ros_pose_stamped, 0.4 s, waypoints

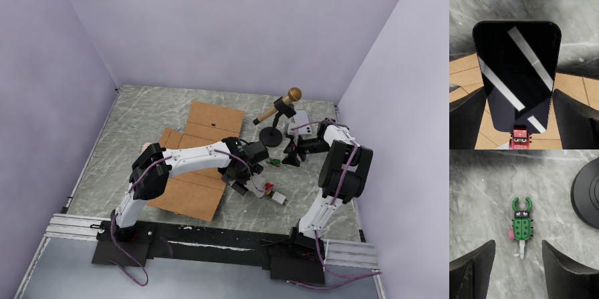R 344 -270 73, 13 77 -62, 98 -21 -5, 52. L 238 -81 80, 10 -19 -98, -81 56 -19, 72. Camera -173 -46 924, 53 2 -85, 8 -100 2
right_pose: {position: {x: 0.3440, y: -0.2701, z: 0.0726}, orientation: {x: -0.708, y: -0.556, z: -0.324, w: 0.292}}
right_gripper: {position: 0.0521}
left_pose: {position: {x: 0.2375, y: -0.0807, z: 0.0801}, orientation: {x: -0.457, y: 0.883, z: -0.109, w: 0.001}}
left_gripper: {position: 0.0722}

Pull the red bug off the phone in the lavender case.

right_pose: {position: {x: 0.3222, y: -0.2318, z: 0.1392}, orientation: {x: -0.781, y: -0.498, z: -0.302, w: 0.225}}
right_gripper: {position: 0.0529}
left_pose: {position: {x: 0.2090, y: -0.1032, z: 0.0982}, orientation: {x: -0.329, y: 0.935, z: -0.122, w: 0.039}}
left_gripper: {position: 0.0310}
